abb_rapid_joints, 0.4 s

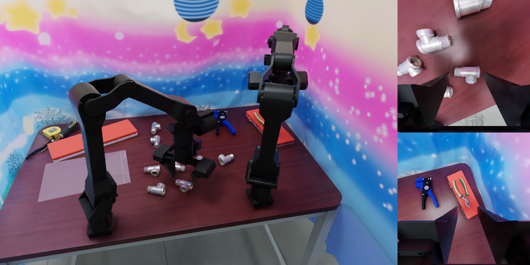R joints -28 75 70 -57 0 -8, 278 -377 201, 42 -23 -88, -35 -93 7, 37. L joints -67 95 57 -53 0 -28, 103 -19 37, -1 2 -100, -64 -77 0, 67. Camera -549 80 676, 80 -18 -58, -22 -98 0
T_ROB_R: MoveAbsJ [-27.6,75.0,70.0,-56.5,0.4,-8.0], vmax, fine, tool0;
T_ROB_R: g_MoveTo 37.3;
T_ROB_L: MoveAbsJ [-67.1,95.4,57.2,-52.9,0.5,-27.5], vmax, fine, tool0;
T_ROB_L: g_MoveTo 67.3;

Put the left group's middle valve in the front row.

T_ROB_R: g_MoveTo 38.4;
T_ROB_L: MoveAbsJ [-67.1,94.7,58.2,-54.7,0.5,-27.5], vmax, fine, tool0;
T_ROB_L: g_MoveTo 68.0;
